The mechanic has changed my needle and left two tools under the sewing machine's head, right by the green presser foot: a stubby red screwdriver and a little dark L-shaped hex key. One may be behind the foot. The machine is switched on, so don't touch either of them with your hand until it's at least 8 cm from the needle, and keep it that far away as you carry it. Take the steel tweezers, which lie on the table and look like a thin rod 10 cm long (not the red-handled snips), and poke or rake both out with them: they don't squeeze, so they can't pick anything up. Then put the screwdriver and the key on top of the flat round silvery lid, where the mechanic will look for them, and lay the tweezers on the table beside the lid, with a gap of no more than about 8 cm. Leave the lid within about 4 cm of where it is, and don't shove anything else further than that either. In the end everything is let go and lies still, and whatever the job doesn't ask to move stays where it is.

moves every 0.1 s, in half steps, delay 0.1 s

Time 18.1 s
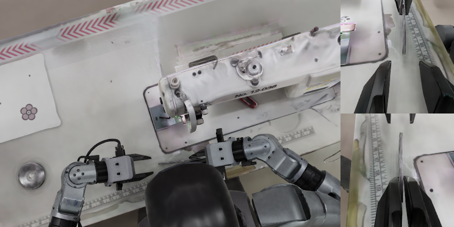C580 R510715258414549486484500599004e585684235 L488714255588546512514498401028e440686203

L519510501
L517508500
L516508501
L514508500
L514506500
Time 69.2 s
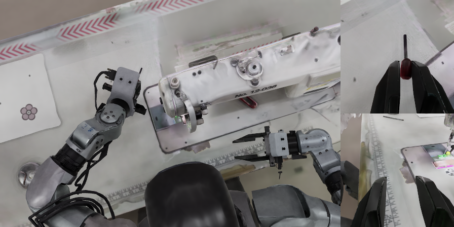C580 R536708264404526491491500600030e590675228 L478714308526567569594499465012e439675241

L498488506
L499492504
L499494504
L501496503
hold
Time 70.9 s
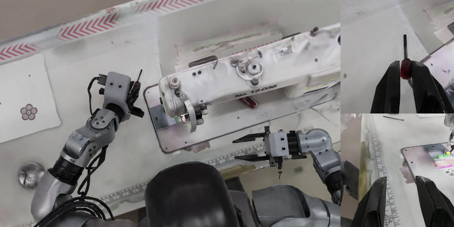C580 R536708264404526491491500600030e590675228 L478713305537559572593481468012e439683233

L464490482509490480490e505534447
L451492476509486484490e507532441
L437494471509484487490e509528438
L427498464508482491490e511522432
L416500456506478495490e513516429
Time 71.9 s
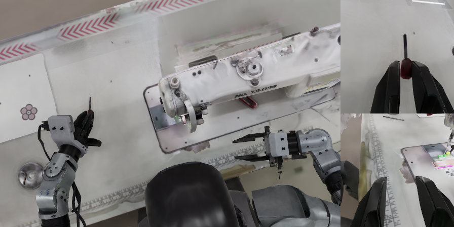C580 R536708264404526491491500600030e590675228 L447715286521549585595469495012e444691204

L410502406490478518490e521478432
L415498405488480521490e521474434
L423494403485482521490e521472442
L431490406482484522490e520470446
L441490410482486522490e520468453
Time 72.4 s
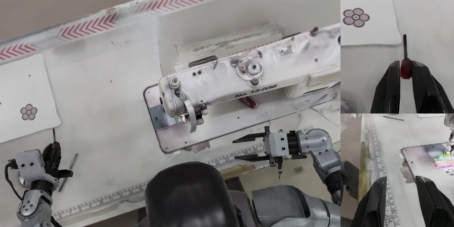C580 R536708264404526491491500600030e590675228 L427714266500556583598482513012e448686190

L452488418482488519490e518468459
L460488428484490516490e517470465
L469490440486492513490e514474473
L478496451486494510490e512480479
L489500466488498506490e507486486
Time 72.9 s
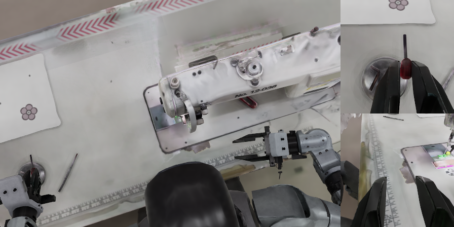C580 R536708264404526491491500600030e590675228 L417711252485563577597496522012e451681182

L496504478492500502490e504490491
L500508483493500500490
L500510486493498500490
L500512486493498500490
L502512487494498498490
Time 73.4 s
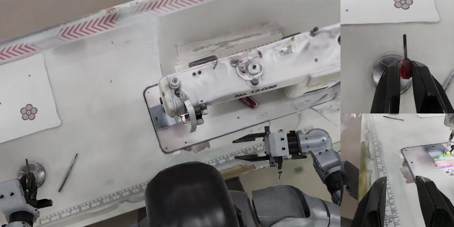C580 R536708264404526491491500600030e590675228 L416709250484563576597498522012e452680181

L504512488494500498490
L502510490
L502506494
L501504498
hold
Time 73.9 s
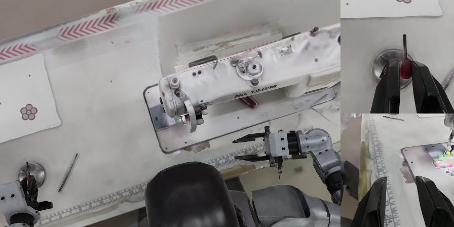C580 R536708264404526491491500600030e590675228 L416711248484565574597499523012e452679181

hold
hold
hold
L499512497
L499524494
L499532494
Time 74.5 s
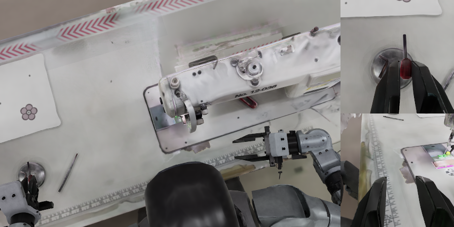C580 R536708264404526491491500600030e590675228 L416712248484565574597499523012e453680181

L499532494
L501528498
L500524500
L501514503500500500514
L501506503500500500509
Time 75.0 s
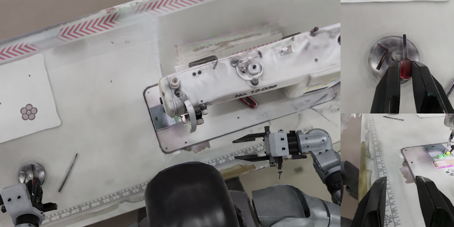C580 R536708264404526491491500600030e590675228 L416718247484566574597499523013e454682180

L501500503500500500505
hold
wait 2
L499488502
L500476500
L500468500
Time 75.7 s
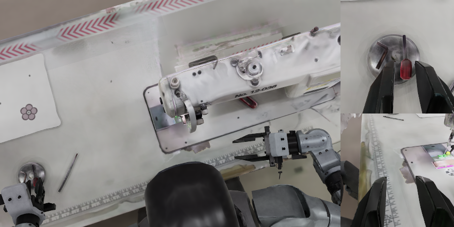C580 R536708264404526491491500600030e590675228 L416718247484566573597499523020e454682180

L503468492500500500525
L505468486500500500525
L507468483503500499513
L506468485
L505468482
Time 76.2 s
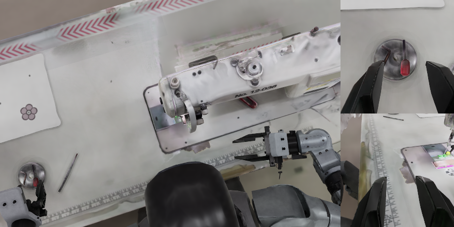C580 R536708264404526491491500600030e590675228 L416712244483566574597499523044e455678178

L503474485
L504484491
L502492497
hold
hold
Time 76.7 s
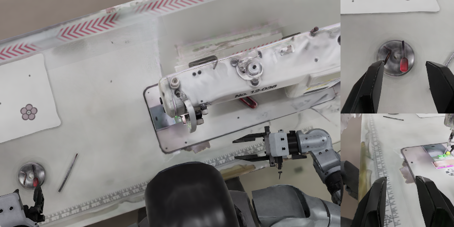C580 R536708264404526491491500600030e590675228 L417708243483565574597499523044e456677177

hold
hold
hold
hold
hold
hold
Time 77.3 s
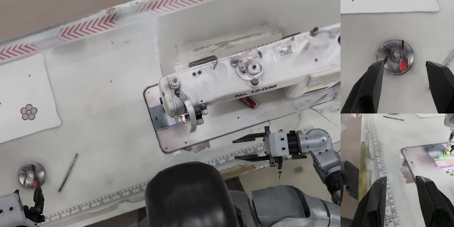C580 R536708264404526491491500600030e590675228 L417707242483565574597499523044e456676177

hold
hold
hold
hold
hold
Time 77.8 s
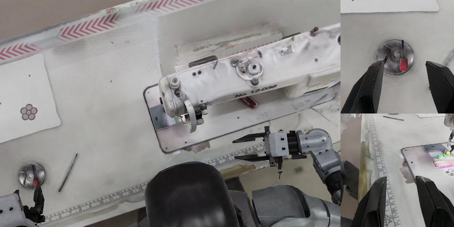C580 R536708264404526491491500600030e590675228 L417707242483565574597499523044e456676177

done
